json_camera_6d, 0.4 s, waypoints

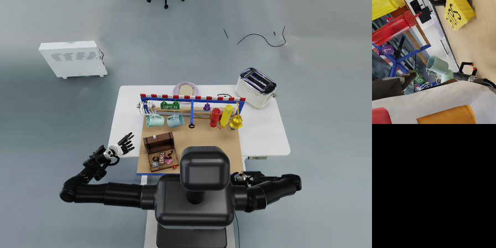R 138 227 1276, -27 -81 51, -43 58 69, 55, tips -45 109 189, -51 188 198, -51 123 149, -71 125 142, -93 128 136. L -322 65 1228, 50 -81 30, -7 31 95, 48, tips -1 129 173, 3 199 184, 17 140 131, 32 150 122, 53 158 115. Camera 1299, 0 -51 -86
{"right": {"position": [0.138, 0.227, 1.276], "rotation": [0.860, 0.031, 0.509, -0.431, 0.579, 0.692], "gripper": 0.055, "thumb": [-0.045, 0.109, 0.189], "index": [-0.051, 0.188, 0.198], "middle": [-0.051, 0.123, 0.149], "ring": [-0.071, 0.125, 0.142], "little": [-0.093, 0.128, 0.136]}, "left": {"position": [-0.322, 0.065, 1.228], "rotation": [0.864, 0.495, -0.098, -0.067, 0.306, 0.950], "gripper": 0.048, "thumb": [-0.001, 0.129, 0.173], "index": [0.003, 0.199, 0.184], "middle": [0.017, 0.140, 0.131], "ring": [0.032, 0.150, 0.122], "little": [0.053, 0.158, 0.115]}}

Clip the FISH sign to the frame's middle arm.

{"right": {"position": [0.102, 0.243, 1.283], "rotation": [0.765, 0.366, 0.530, -0.597, 0.712, 0.369], "gripper": 0.061, "thumb": [-0.045, 0.109, 0.189], "index": [-0.051, 0.188, 0.198], "middle": [-0.051, 0.123, 0.149], "ring": [-0.071, 0.125, 0.142], "little": [-0.093, 0.128, 0.136]}, "left": {"position": [-0.322, 0.065, 1.228], "rotation": [0.863, 0.495, -0.098, -0.067, 0.305, 0.950], "gripper": 0.053, "thumb": [-0.001, 0.129, 0.173], "index": [0.003, 0.198, 0.184], "middle": [0.017, 0.140, 0.131], "ring": [0.032, 0.150, 0.122], "little": [0.053, 0.158, 0.115]}}
